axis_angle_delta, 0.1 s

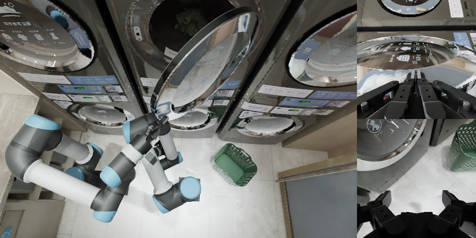R 295 -143 636, 38 -37 -85, -68 -73 0, 85. L 218 -186 1464, 81 -58 0, 0 0 -100, 1. Camera -64 -263 2198, 37 3 -93, 8 -100 0

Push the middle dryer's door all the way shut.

right position: 0.0 0.0 0.0; gripper: 8.5
left position: 2.0 1.9 0.0; rotation: -0.02 -0.04 1.00 0.3; gripper: 0.0
